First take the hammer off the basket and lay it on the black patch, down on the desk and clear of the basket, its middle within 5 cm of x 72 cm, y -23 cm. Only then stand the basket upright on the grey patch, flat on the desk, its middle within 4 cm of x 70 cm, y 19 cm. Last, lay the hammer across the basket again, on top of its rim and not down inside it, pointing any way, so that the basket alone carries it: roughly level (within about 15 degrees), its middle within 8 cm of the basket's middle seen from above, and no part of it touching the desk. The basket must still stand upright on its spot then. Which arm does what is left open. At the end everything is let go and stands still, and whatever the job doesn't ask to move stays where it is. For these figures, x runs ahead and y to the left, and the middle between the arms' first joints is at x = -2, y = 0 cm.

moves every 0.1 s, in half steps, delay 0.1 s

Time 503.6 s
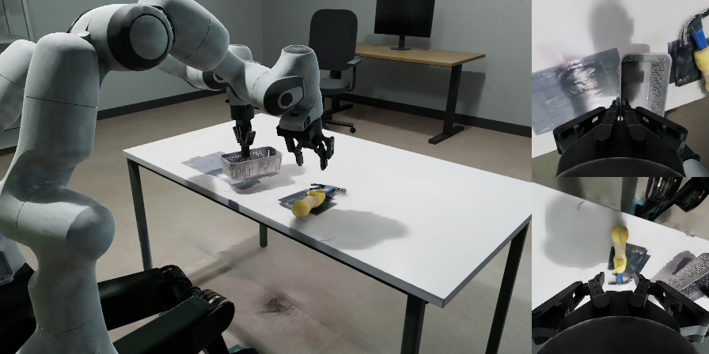C522 R529616547515596525413500550059e435520457 L479627605505599489543488411004e373544551

L450486549500522500496
L446484556500522500496
L444482560500524500496
L440482570500526500496
L451482559500520500496
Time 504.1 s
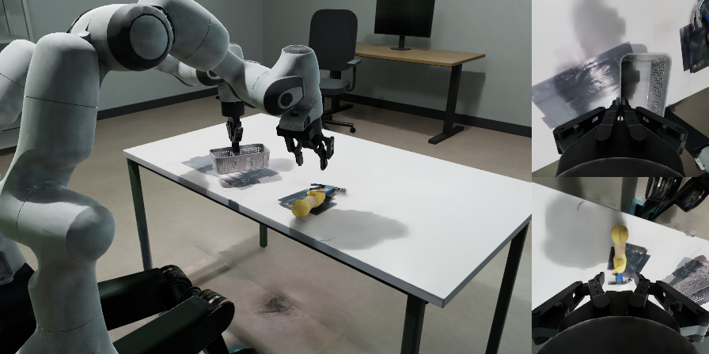C522 R529616547515596525413500550059e435520457 L471627614504599488532488406004e370545555

L450486563500520500496
L450490566500522500496
L449492573501526501496
L448508577503526500496
L450518574503524500496
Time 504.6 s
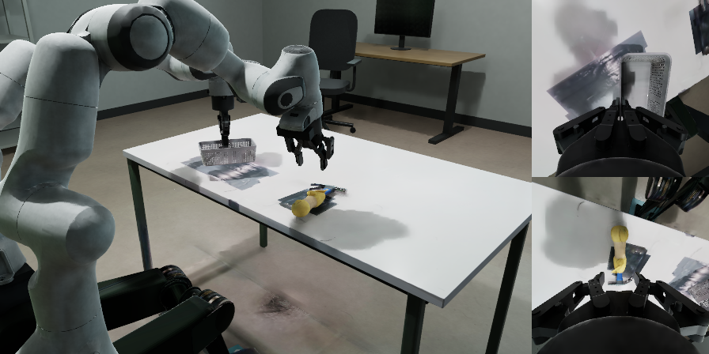C522 R529616547515596525413500550059e435520457 L461626626502599487520487403004e367546559

L460524561503520500496
L472532543503516503496
L484534529503512503496
L489532520504510501496
L492524517504508501496
